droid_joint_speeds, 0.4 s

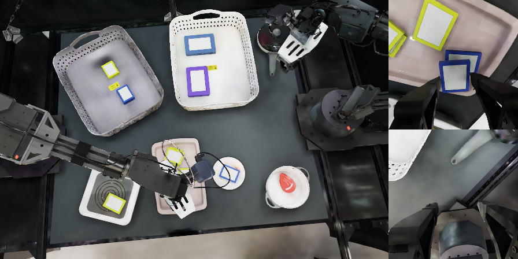R joints -44 -29 44 -1 74 8, 140 -331 142, -1 0 -100, 63 -78 0, 52. L joints -23 31 -7 1 70 -48, -185 44 40, 1 4 -100, -90 -44 -2, 40. Camera -232 -28 833, 28 -1 -96, -8 -100 -1

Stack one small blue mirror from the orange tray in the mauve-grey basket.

[0.00, 0.00, 0.00, 0.00, 0.00, 0.00, 0.03, 0.49, -0.64, 0.70, 0.02, -0.08, -0.63, 0.36]
